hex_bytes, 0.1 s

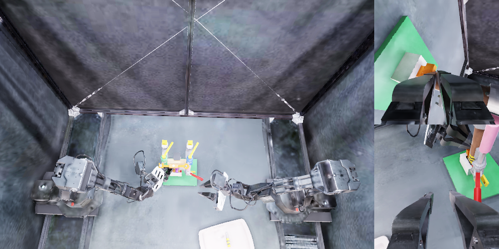R 89 1126 224, -85 51 15, 26 15 95, 21. L -39 1183 333, 57 47 67, 30 -88 36, 0. Camera 1256, 2 90 42, 100 -3 0

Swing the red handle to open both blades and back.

7B78CF7D776C8657D0A3D800800800800800800FFF
